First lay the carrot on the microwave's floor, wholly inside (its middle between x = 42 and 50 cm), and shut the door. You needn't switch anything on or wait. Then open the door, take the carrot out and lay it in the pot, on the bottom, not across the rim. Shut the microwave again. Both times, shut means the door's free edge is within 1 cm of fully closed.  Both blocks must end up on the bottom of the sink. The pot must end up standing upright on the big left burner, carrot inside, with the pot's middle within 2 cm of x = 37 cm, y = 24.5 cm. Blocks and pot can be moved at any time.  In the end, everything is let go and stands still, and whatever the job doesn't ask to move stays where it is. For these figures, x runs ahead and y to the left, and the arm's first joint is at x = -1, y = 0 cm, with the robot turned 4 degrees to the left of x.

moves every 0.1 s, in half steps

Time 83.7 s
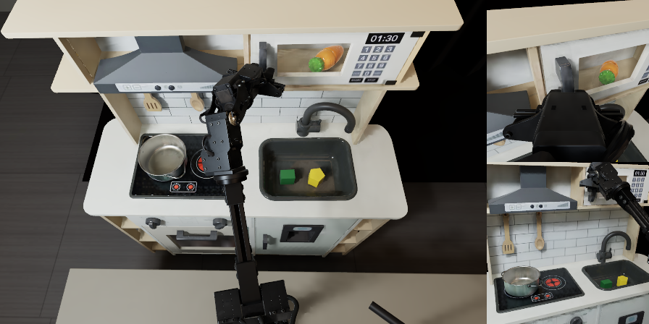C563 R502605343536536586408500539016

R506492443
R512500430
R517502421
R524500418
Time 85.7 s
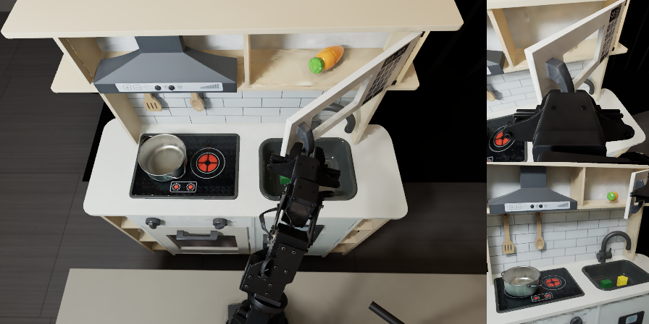C563 R518607304526537589404498529018

R523502482498508496490
R519502488498510496514
R514502492498508496509
R514502492498506496506
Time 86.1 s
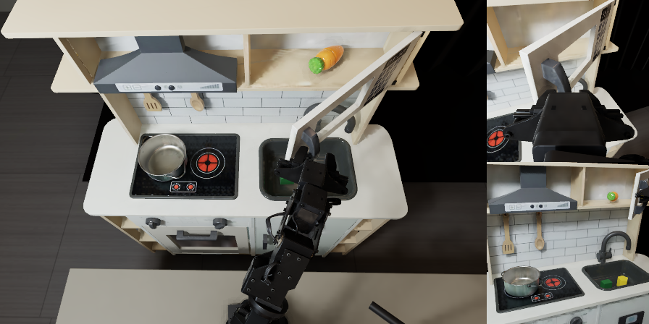C563 R521607302530537588405499532027

R505502496
R503500497
hold
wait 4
R494490476
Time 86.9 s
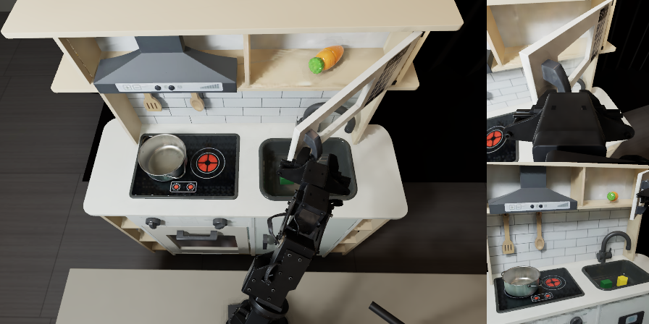C563 R521607301531538587406500533026

R489480455
R486482458488510503521
R481482471481518506521
R465488495483506505512
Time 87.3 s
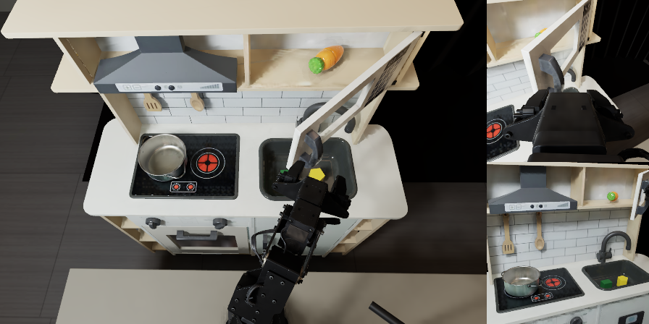C563 R519603292539544580410500544046

R458490509486498504500
R458496520486496504500
R456496523491496504500
R446496527493496503500
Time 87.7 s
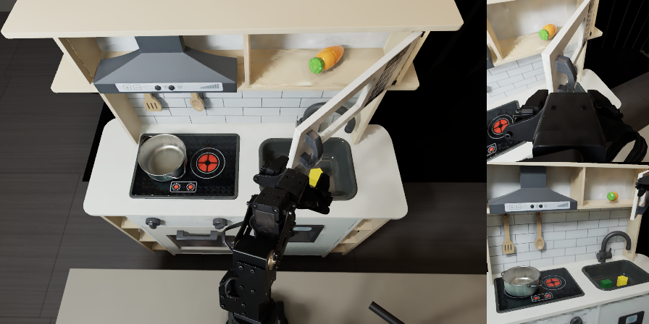C563 R513601293541550576412500548047

R440494532492496501500
R431494542493494499500
R426498551496494500500
R434502560497498499500
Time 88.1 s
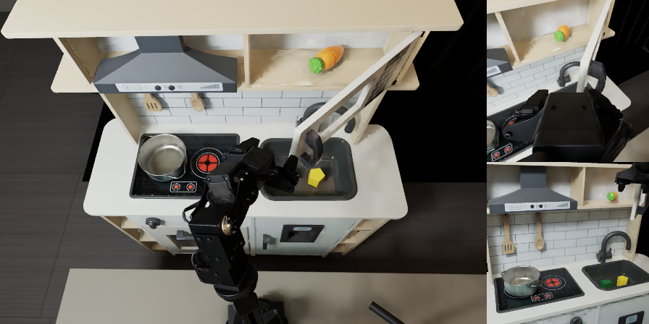C563 R503599300541551575413499549047

R444506567498502496500
R470510573498506496500
R493514577498510496500
R511518576501512497500
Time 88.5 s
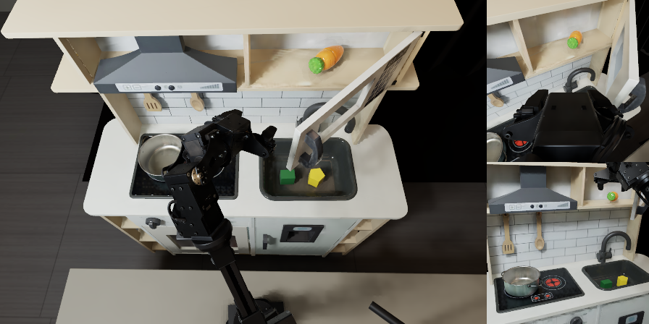C563 R498600313546550573415501553047

R521522576502512499500
R532524569500514500500
R543522564502514499500
R546522563504514498500
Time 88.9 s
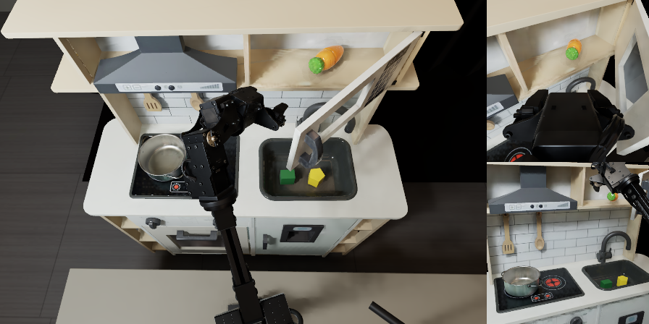C563 R504603326552547571420500559047

R546524563501514497500
R546522561501514497500
R545522559501514497500
R530520539499510498500
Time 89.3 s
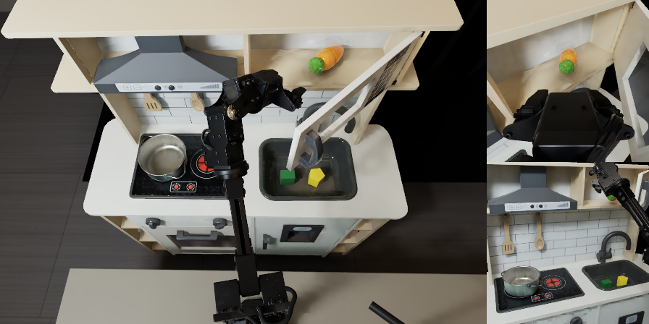C563 R513606336559545567425501566047

R526516535501508497500
R526510535504508498500
R527512534502508499500
R521514530499506498500
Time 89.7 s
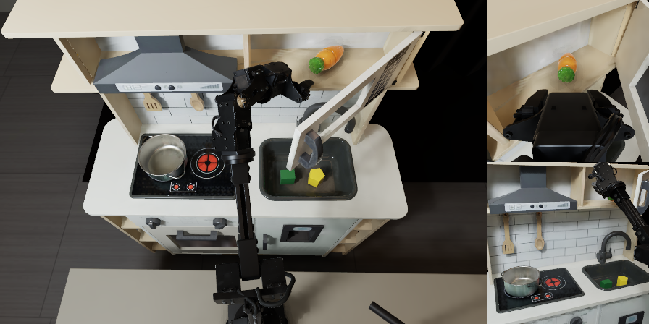C563 R517608342562544565428500569047

R512510519
R509508516
R511504515501504497500
R512504517
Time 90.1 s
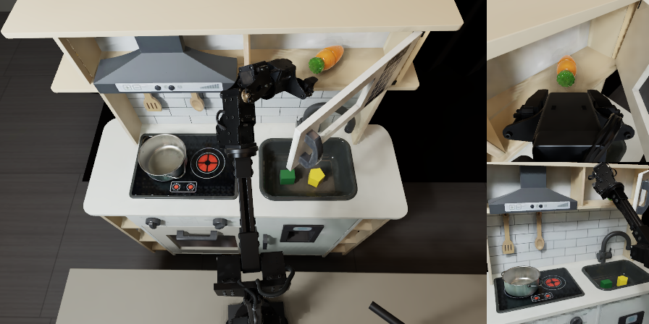C563 R519608344564543564429500571047

R512506519
R512508517499504498500
R512506517
R508508514
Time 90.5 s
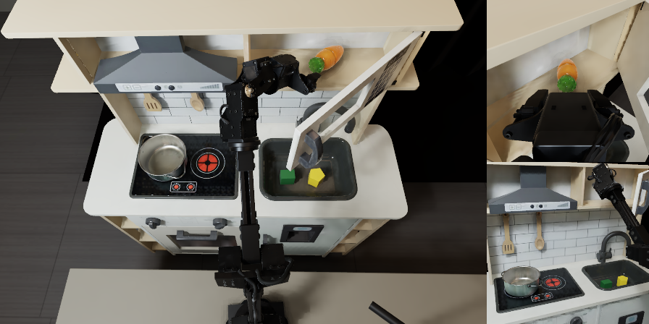C563 R521609347565543563431499572047

R506508508
R502504506
R502504506
R502504504
R502504504
R500504504
R502504506
R502504506
R502506504
R500504504
R500504504
R500504504
R500506504
R500504504
R510512518
R520518526
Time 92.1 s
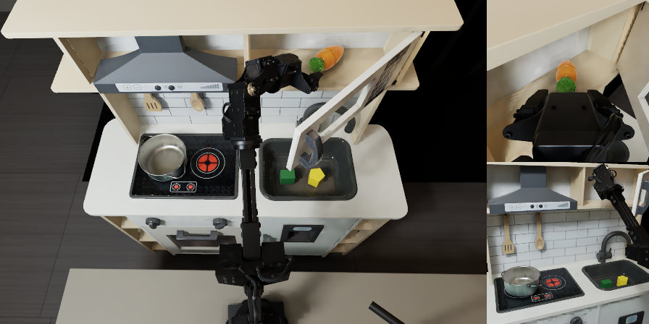C563 R522610348566542562431500573047

R523522529
R519522524
R509514516
R508512514
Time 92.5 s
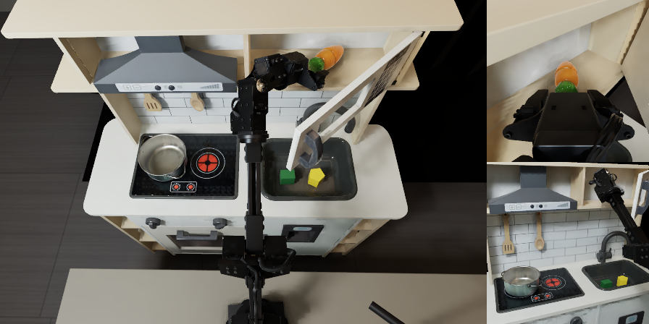C563 R525612351566542562432501573047

R509512516
R512512517
R511512515
R511512515
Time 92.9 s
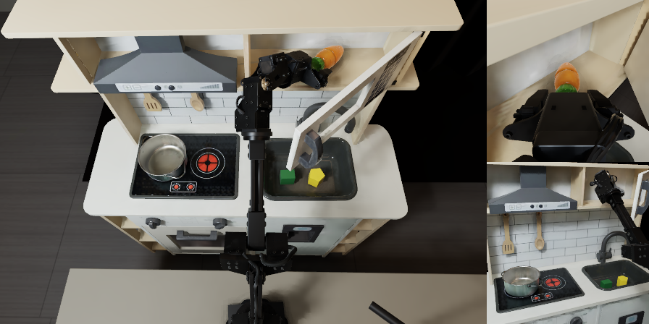C563 R527613353566542562432501573047

R511512515
R507510512
R502508510498498501460
R501504506500498500460
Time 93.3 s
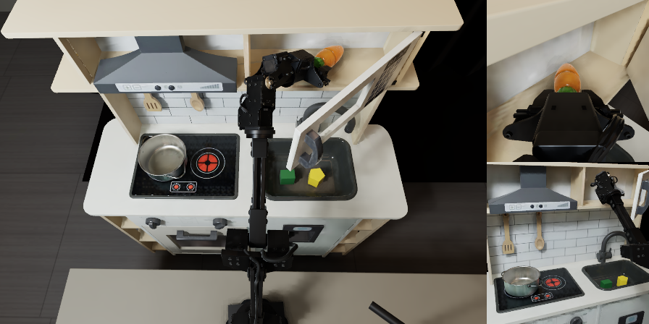C563 R528614354566542562431501573032

R500504504500498500467
R500504504500498500470
R502502504500500500471
R500504504500500500471
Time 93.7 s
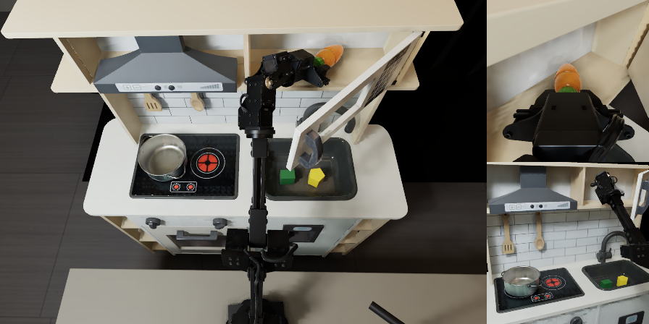C563 R528614355566542562431501572030

R499504503
R501504502
hold
R502502504
R502504504
hold
hold
R501504502
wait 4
R487480484
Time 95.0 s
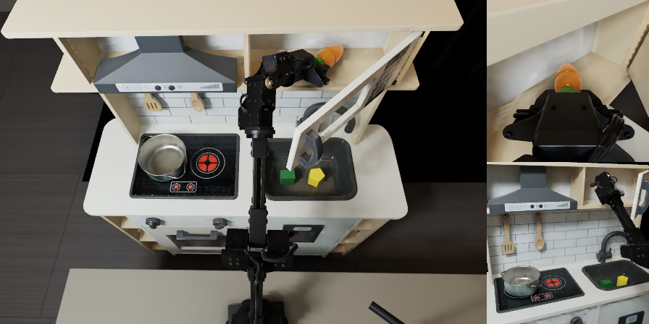C563 R528614355566542562431501572030

R473462466503500497490
R458464453
R445470443503498501490
R442472435
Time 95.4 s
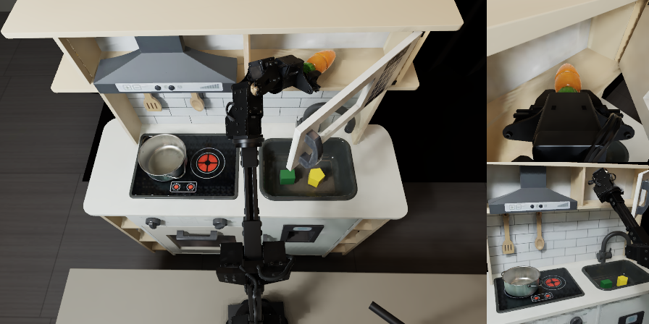C563 R522611347566542562431502573030

R442476435503496501490
R441482438501490502490
R440486441500484504490
R438492442496478506490
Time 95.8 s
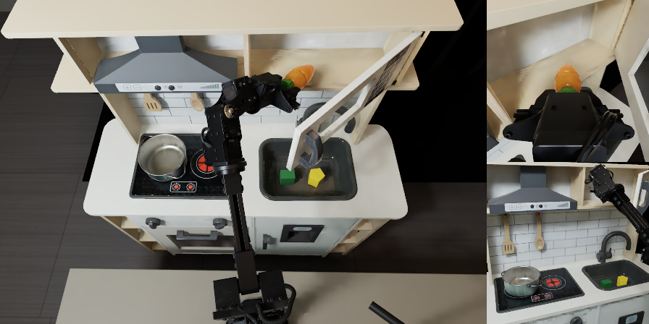C563 R511610337561544565427502568030

R435496445493474509490
R433502450489468511490
R432506453489466509490
R431512455491466508490
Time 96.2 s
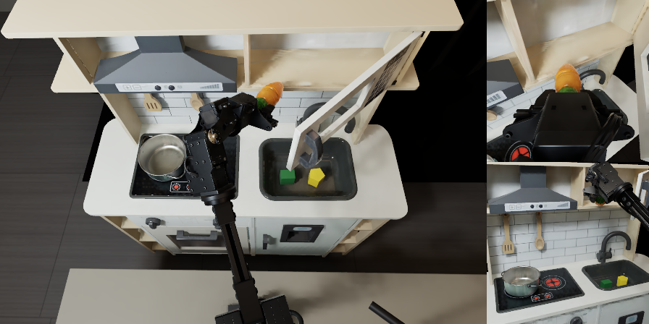C563 R499612328544553572414501552030

R431514460491466508490
R430520469490464507490
R431528475489464505490
R432534483489466505490
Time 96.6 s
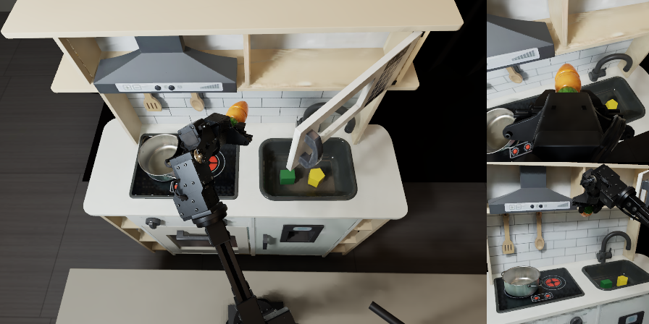C563 R486618323525562574405501531030

R433536490491466504490
R436540499490468502490
R440544506488468503490
R444550511487470501490
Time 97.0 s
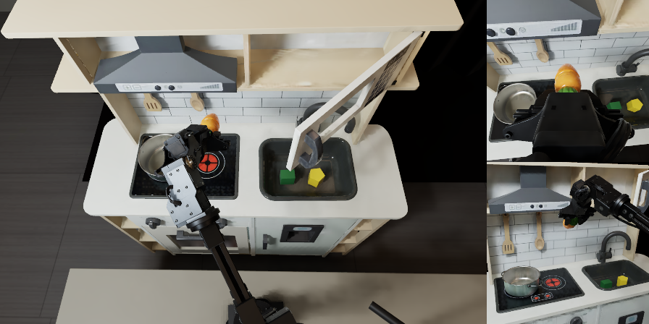C563 R474626323507568573400500509030

R448554516487474499490
R446554516488472498490
R442558518488472498490
R442558516488472498490
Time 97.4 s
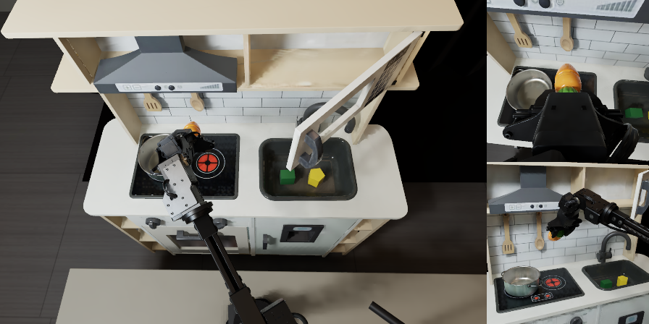C563 R464635326494572569400501490030

R443558515488472498490
R442560516488474498490
R441560514488474498490
R443560513488474497490
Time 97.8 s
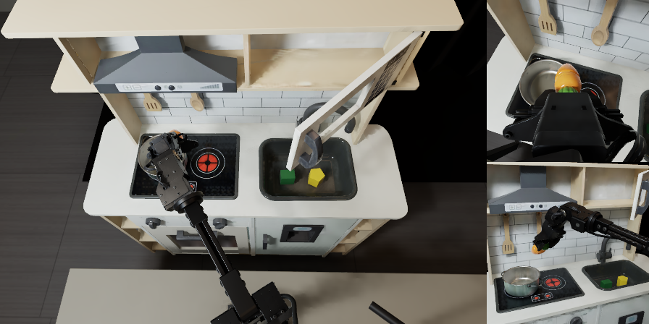C563 R454646330483577562404501472030

R445562515488476498490
R450566515490478498490
R458570514492484497490
R472546505495490498490
